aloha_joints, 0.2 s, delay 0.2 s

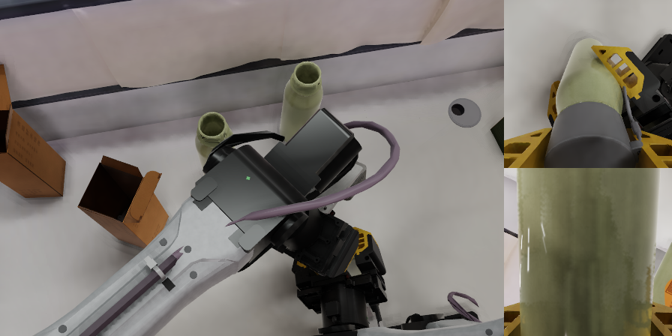R joints 86 73 29 -65 67 -98, 160 -123 117, 91 -18 -38, 0 90 -43, 56. L joints -56 92 85 -67 19 -15, 151 -88 194, -11 -39 -91, -67 -65 36, 46. Camera 46 18 802, 34 -6 -94, -18 -98 0
[-0.985, 1.612, 1.490, -1.168, 0.323, -0.260, 0.49, 1.505, 1.273, 0.504, -1.133, 1.167, -1.702, 0.59]

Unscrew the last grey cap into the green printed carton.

[-0.946, 1.579, 1.560, -1.254, 0.330, -0.775, 0.00, 1.506, 1.275, 0.502, -1.139, 1.160, -1.713, 0.16]
